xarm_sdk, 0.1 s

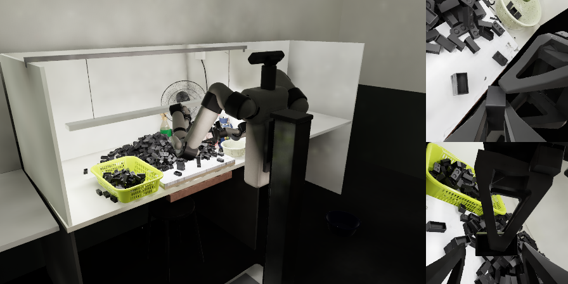R 439 -15 187, 44 89 -13, 69 -24 68, 56. L 449 5 192, 15 -70 -69, -65 -60 46, 15. Camera -848 990 753, 72 -60 -34, -64 -77 0
right.set_servo_cartesian([439.4, -14.6, 186.9, 101.2, -46.3, 145.6])
right.set_gripper_position(532)
left.set_servo_cartesian([448.7, 5.0, 192.1, 146.2, -33.4, -27.3])
left.set_gripper_position(140)

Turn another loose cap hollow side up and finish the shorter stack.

right.set_servo_cartesian([443.3, -9.6, 186.4, 101.2, -46.2, 145.6])
right.set_gripper_position(545)
left.set_servo_cartesian([448.7, 5.0, 192.2, 146.2, -33.4, -27.3])
left.set_gripper_position(89)
